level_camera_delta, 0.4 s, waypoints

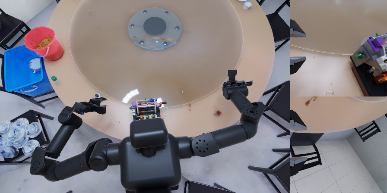R 741 1023 464, 90 26 36, 40 -81 -42, 54. L -316 1039 317, 41 82 41, -14 50 -85, 41. Camera 1258, -2 94 33, 100 2 0

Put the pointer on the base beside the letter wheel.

R494574424485538533501 L500500500500500500501
